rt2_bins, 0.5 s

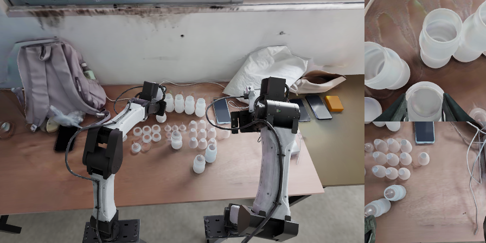R 267 -276 325, 48 -2 -88, 0 -100 2, 98. L 520 47 107, 59 -21 -78, -34 -94 -1, 32. Camera -116 -43 933, 55 -2 -83, -5 -100 -1

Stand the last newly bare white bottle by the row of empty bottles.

0 128 128 128 128 128 128 0 126 128 128 127 128 128 95
